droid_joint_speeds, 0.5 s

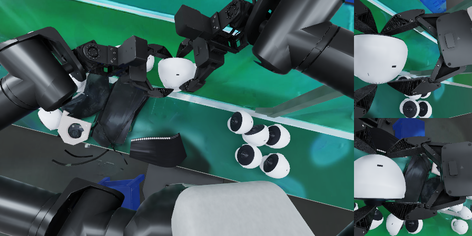R joints -124 -13 110 -86 -79 30 53, 412 144 413, -20 53 -82, 94 33 -2, 90. L joints 35 96 51 -132 68 37 -37, 409 154 413, 30 -70 -65, -95 -23 -19, 87. Camera 192 87 932, 16 5 -99, 23 -97 -1

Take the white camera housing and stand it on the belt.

[-0.02, -0.02, -0.01, 0.00, 0.00, 0.00, 0.03, 0.00, -0.03, -0.04, 0.01, -0.01, -0.02, 0.03, -0.05, 0.30]
